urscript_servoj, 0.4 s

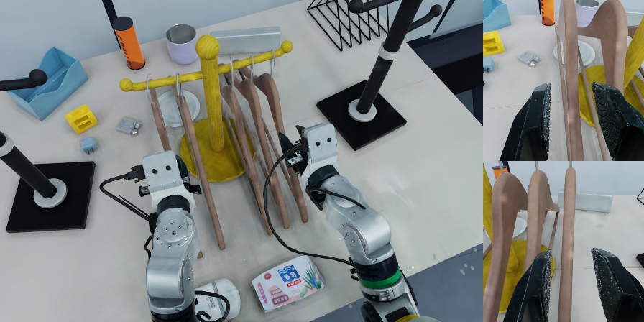R joints -30 -8 -3 -17 15 48 -8, 415 -130 144, 98 8 -16, 7 -100 -3, 31. L joints -41 7 1 -17 -19 63 20, 420 99 153, 95 -5 -32, -4 -100 4, 30. Camera 82 75 697, 48 -16 -86, -31 -95 0
servoj([-0.5196, -0.1395, -0.0444, -0.3015, 0.2589, 0.8318, -0.1474]) # right
rq_move(158) # right
servoj([-0.7098, 0.1227, 0.0216, -0.2915, -0.3403, 1.1055, 0.3491]) # left
rq_move(160) # left

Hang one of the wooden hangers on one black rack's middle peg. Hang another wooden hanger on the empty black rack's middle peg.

servoj([-0.5694, -0.0746, -0.0133, -0.2300, 0.2061, 0.7696, -0.2299]) # right
rq_move(162) # right
servoj([-0.7885, 0.0651, 0.0051, -0.2014, -0.2960, 1.0696, 0.4190]) # left
rq_move(162) # left
